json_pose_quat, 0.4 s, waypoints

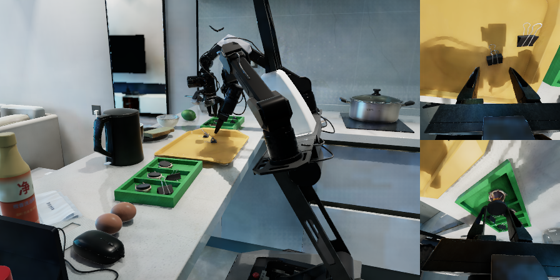R 410 -268 86, -9 -14 -99, 85 -53 0, 37. L 307 -59 62, 39 8 -92, 24 -97 2, 57. Camera -152 1132 389, 37 -89 -28, -92 -38 0
{"right": {"position": [0.410, -0.268, 0.086], "rotation": [0.041, 0.872, 0.483, -0.075], "gripper": 0.037}, "left": {"position": [0.307, -0.059, 0.062], "rotation": [0.015, -0.972, -0.121, -0.202], "gripper": 0.057}}

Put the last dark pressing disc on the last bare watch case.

{"right": {"position": [0.412, -0.274, 0.083], "rotation": [0.041, 0.871, 0.484, -0.078], "gripper": 0.026}, "left": {"position": [0.306, -0.064, 0.059], "rotation": [0.017, -0.972, -0.122, -0.201], "gripper": 0.058}}
